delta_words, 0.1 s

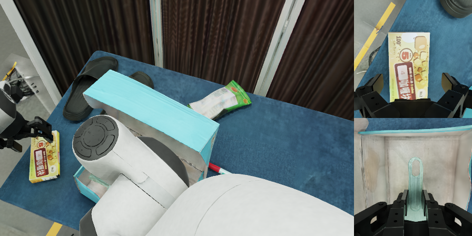R -78 708 270, 11 98 17, -51 20 -83, 20. L -393 788 414, 20 98 4, 95 -20 22, 85. Camera 859, 0 84 54, 100 0 0

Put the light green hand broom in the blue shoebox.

R right 3 down 31 away 3 tipleft 1 close 19 L right 0
